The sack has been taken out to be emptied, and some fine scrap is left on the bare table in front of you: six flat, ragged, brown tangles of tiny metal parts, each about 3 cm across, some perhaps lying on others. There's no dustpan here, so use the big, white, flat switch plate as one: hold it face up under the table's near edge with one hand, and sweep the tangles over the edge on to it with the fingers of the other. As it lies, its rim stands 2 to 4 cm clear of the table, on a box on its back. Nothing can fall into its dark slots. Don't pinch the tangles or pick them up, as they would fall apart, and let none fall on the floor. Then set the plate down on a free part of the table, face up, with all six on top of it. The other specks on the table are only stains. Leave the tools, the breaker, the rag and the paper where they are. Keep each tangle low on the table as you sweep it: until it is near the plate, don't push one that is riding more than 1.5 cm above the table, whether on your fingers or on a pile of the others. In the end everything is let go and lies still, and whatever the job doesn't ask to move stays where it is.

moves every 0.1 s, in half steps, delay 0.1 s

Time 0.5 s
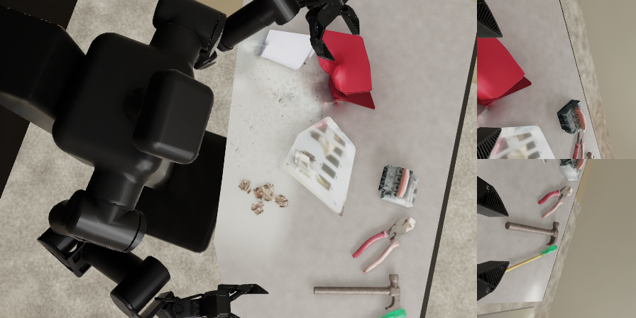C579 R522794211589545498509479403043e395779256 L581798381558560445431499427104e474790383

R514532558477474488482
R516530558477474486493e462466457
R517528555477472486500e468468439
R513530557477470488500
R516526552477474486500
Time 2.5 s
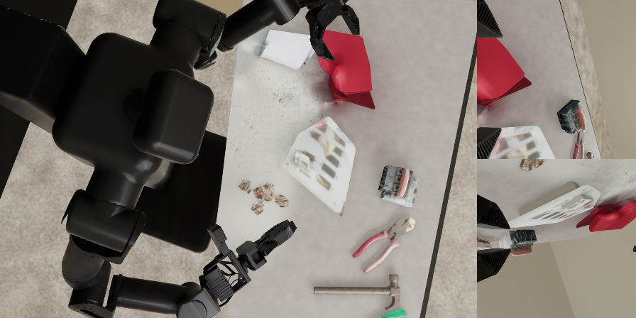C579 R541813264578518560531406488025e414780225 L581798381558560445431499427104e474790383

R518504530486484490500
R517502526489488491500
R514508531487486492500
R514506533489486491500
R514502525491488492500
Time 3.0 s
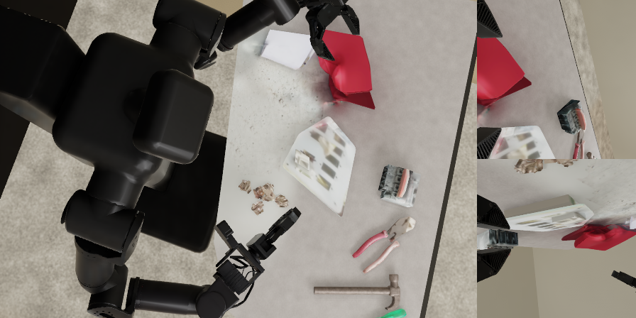C579 R544816272570520568523403505025e424781223 L581798381558560445431499427104e474790383

R510502520492490494500
R509502516494494494500
R507502515496494495500
R505502515497494497500
R506500513495496497500
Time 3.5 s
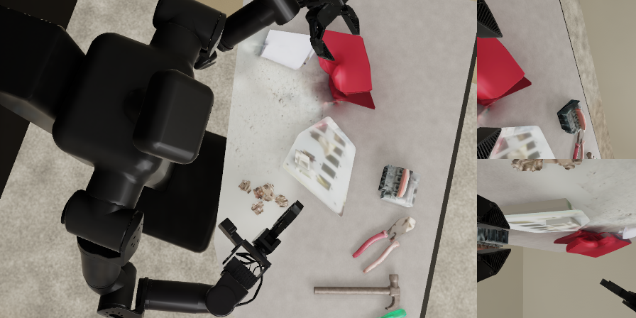C579 R546817276567521571518402511025e429781222 L581798381558560445431499427104e474790383

R504502513495496497500
R506502513495494497500
R505498509
R503498503
hold
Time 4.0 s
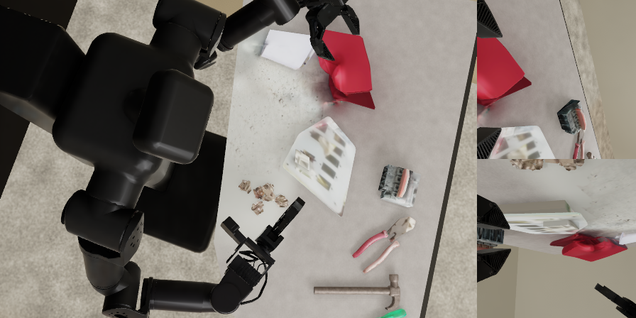C579 R547817278565522573516403515025e432782223 L581798381558560445431499427104e474790383

hold
R507518508
R513536515
R517546520
R520550519
R524544522
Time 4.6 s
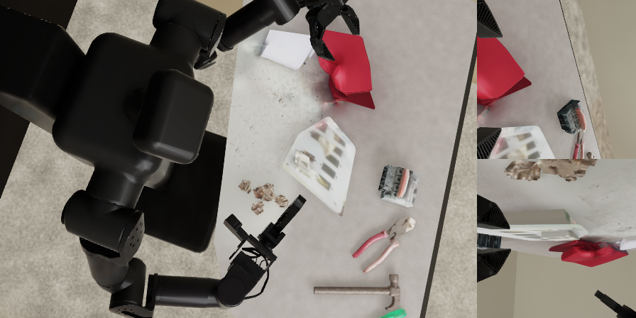C579 R549826281565522573516402515025e436783225 L581798381558560445431499427104e474790383

R525536526
R528518529
R531510532
R533504532
R531504532
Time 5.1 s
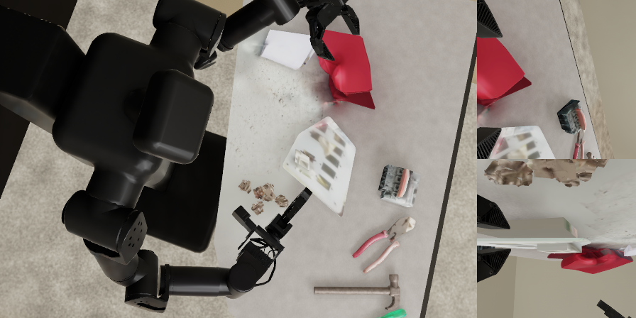C579 R556831288565522573516402515025e443784229 L581798381558560445431499427104e474790383

R522502523
R512500513
R505502503500502500475
R504502501500502500475
R500502500500500500484
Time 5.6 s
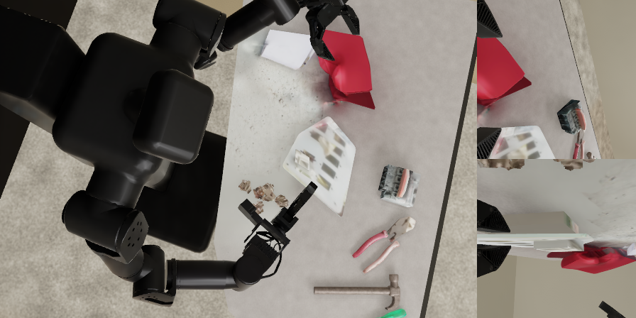C579 R559831291565521573516402514006e446785232 L581798381558560445431499427104e474790383

R500502500500500500495
R500504500500500500495
R500504500498500501495
R494480500506500492495
R488460502512500486495
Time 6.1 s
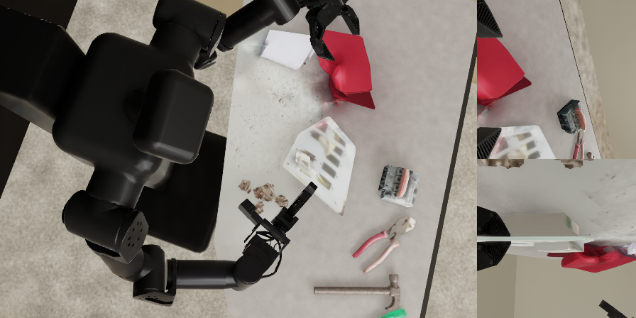C579 R559830291566519573514402514006e445785232 L581798381558560445431499427104e474790383

R484444501517500482495
R487434500519500480495e479496486
R493458498512502486495e488496487
R498484501505500494495
R499492503
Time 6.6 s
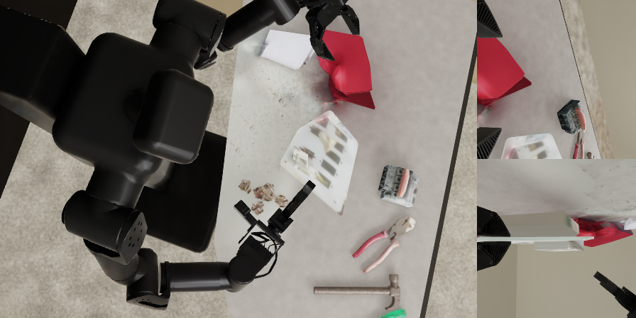C579 R556822292567505574503400504006e442785230 L581798381558560445431499427104e474790383

R502488499
R504488499
R502488499
R502490499
R502494499
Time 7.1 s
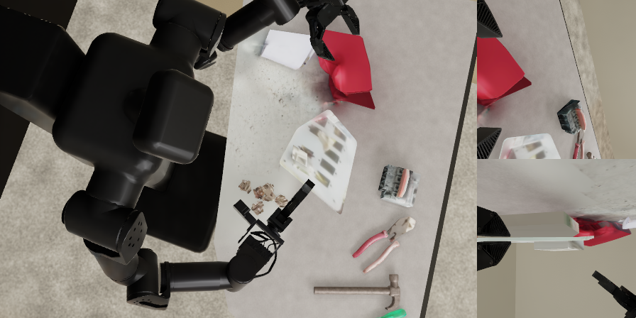C579 R556821292567504574503400503006e442785230 L581798381558560445431499427104e474790383

R501496497
hold
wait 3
R474500496
R449502491
R429510488501498502495
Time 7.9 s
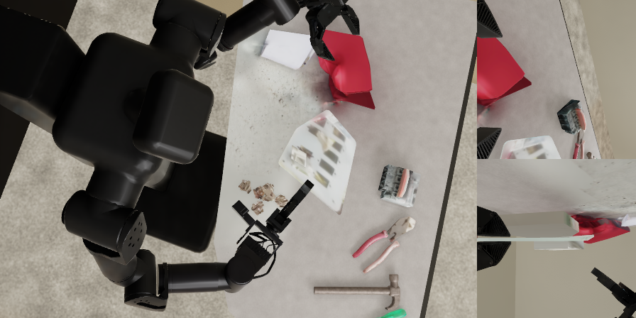C579 R553820291567503575501400503006e439784229 L581798381558560445431499427104e474790383

R423512488501496502495
R423510488
R452508494
R450508495500498500495
R438506490500496500495
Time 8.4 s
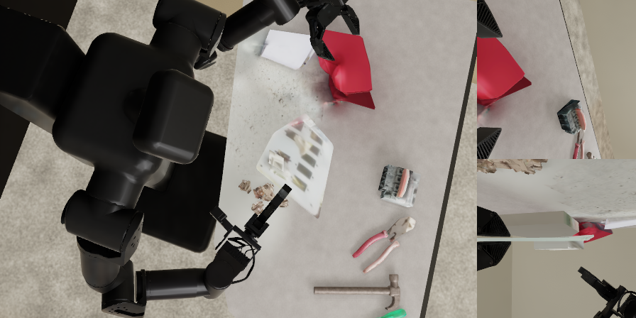C579 R537820288565502576501400502006e425782224 L581798381558560445431499427104e474790383

R422514486
R450510493
R450508495500498500495
R438506490500496500495
R421512489
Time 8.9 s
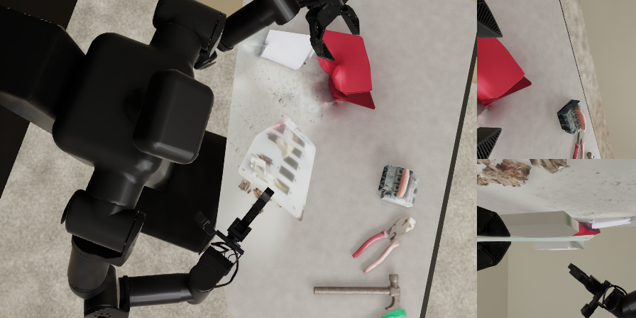C579 R522821285563502578501400501006e416778221 L581798381558560445431499427104e474790383

R448510493
R448510495499498503495
R438506490500496500495
R421510489
R448510493
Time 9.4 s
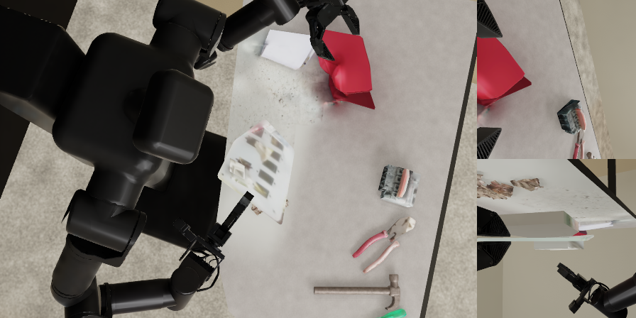C579 R507822282561502579501400501006e407771217 L581798381558560445431499427104e474790383

R448510495499496503495e476474482
R438506490e473466479
R419512489498496501495
R445510498
R448508495501498502495
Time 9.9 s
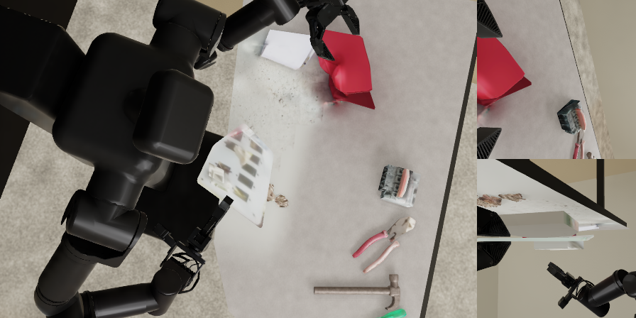C579 R494824280559502581501400502006e399764213 L581798381558560445431499427104e474790383

R436504490500496500495
R419512489499496503495
R448510495
R446508496499496503495
R434504491
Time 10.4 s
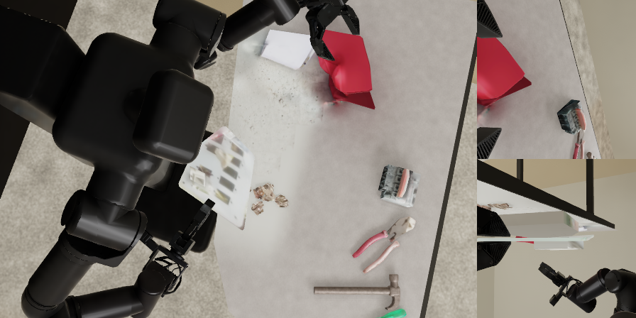C579 R482824278557501582500400501006e395758211 L581798381558560445431499427104e474790383

R419510489499496503495
R446508496
R448516495501498504495
R438520490500496500495
R424528490
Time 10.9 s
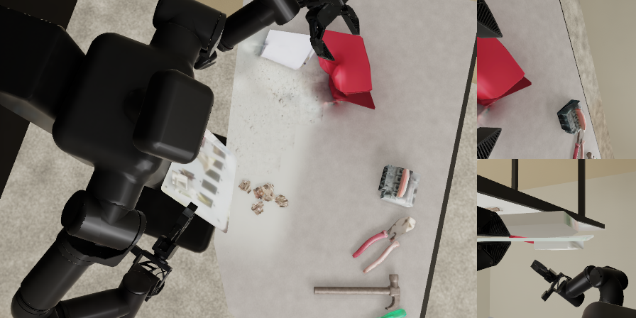C579 R466826275555501584499400501006e391753210 L581798381558560445431499427104e474790383

R439544494
R453564496
R475550499
R492552500
R496566501500498500495
